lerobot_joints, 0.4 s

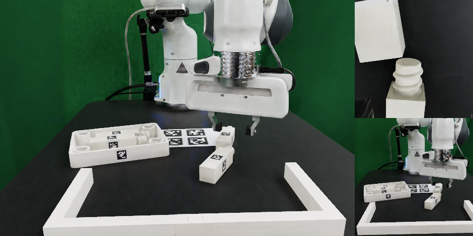R joints 25 20 -14 -145 16 164 70, 442 62 71, -1 -1 -100, 49 87 -1, 53. Camera 1018 -99 274, -95 8 -29, 9 100 -2
{"j1.pos": 25.3, "j2.pos": 20.2, "j3.pos": -14.2, "j4.pos": -145.2, "j5.pos": 16.4, "j6.pos": 164.5, "j7.pos": 69.9, "grip.pos": 66}

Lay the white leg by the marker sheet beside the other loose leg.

{"j1.pos": 18.7, "j2.pos": 25.5, "j3.pos": -13.8, "j4.pos": -137.0, "j5.pos": 18.8, "j6.pos": 161.5, "j7.pos": 66.1, "grip.pos": 71}
